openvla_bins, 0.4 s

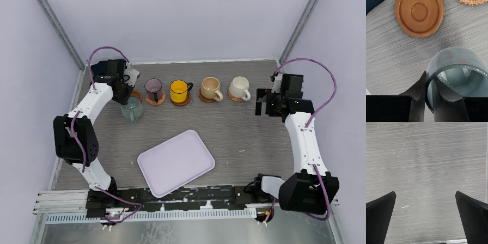R 345 -49 886, 6 -18 98, 100 3 -5, 90. L -266 -96 1006, 4 1 100, 90 43 -4, 9. Camera 954, -2 -49 -87

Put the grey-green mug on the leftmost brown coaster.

128 128 128 128 127 128 255 94 81 168 128 122 116 0
